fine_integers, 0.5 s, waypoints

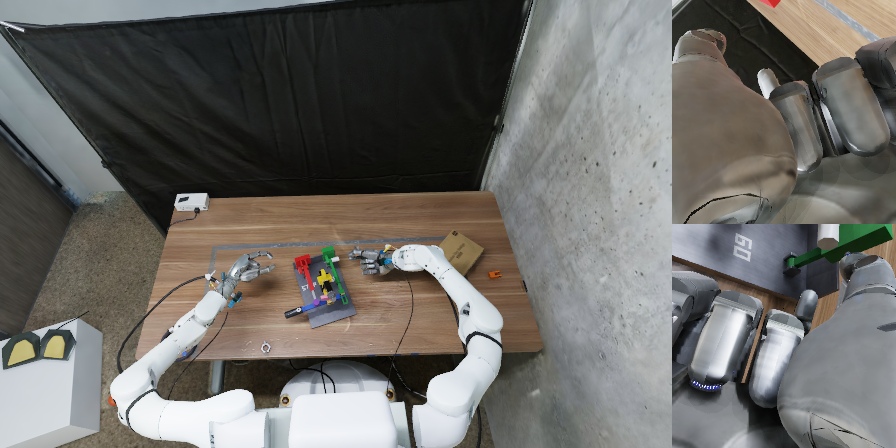R 628 -64 113, 10 99 -13, -11 14 98, 28, tips -42 -145 232, -39 -182 233, -13 -144 130, 6 -146 130, 25 -150 123. L 579 224 184, 18 -94 -30, 92 27 -27, 36, tips -38 140 236, -37 183 235, -12 143 138, 9 144 134, 28 149 125. Camera -86 2 1391, 56 -1 -83, -4 -100 -2
62787,-6419,11284,-290,22569,19709,2829,-4195,-14526,23153,-3947,-18163,23281,-1332,-14416,13036,598,-14567,13009,2471,-15049,12271,57898,22352,18438,10603,17493,-11101,3566,-3794,14025,23601,-3720,18316,23549,-1212,14296,13799,861,14396,13359,2838,14933,12543

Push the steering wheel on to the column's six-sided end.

62637,-8349,11104,-2697,21969,17679,3104,-4194,-14529,23152,-3944,-18154,23279,-1332,-14417,13035,598,-14568,13009,2471,-15049,12271,53817,28307,25622,10826,18734,-11080,3872,-3788,14044,23597,-3715,18299,23545,-1212,14296,13800,866,14385,13373,2832,14947,12531
